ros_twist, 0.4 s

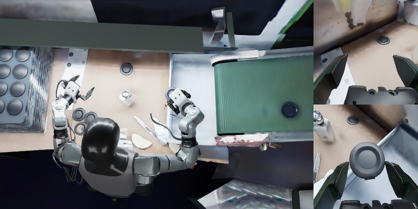R 315 -208 169, 57 51 -64, 75 -65 15, 63. L 333 202 125, 84 -43 -33, -48 -87 -12, 82. Camera -65 -182 1399, 26 4 -96, 14 -99 0

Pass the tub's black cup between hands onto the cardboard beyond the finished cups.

right_twist: {linear: {x: -0.013, y: 0.127, z: 0.018}, angular: {x: -0.06, y: -0.20, z: 0.50}}
right_gripper: {position: 0.056}
left_twist: {linear: {x: -0.039, y: -0.077, z: 0.065}, angular: {x: 0.30, y: -0.10, z: -0.61}}
left_gripper: {position: 0.082}
